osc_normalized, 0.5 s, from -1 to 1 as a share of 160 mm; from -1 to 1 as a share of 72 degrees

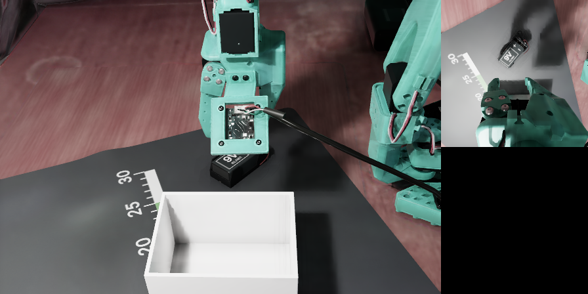R 170 2 78, -1 -2 -100, -100 1 1, 36. Camera 133 395 370, 10 -78 -62, -99 -8 -7

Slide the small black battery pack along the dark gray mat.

[-0.027, -0.195, -0.086, -0.003, -0.011, -0.520, 0.25]
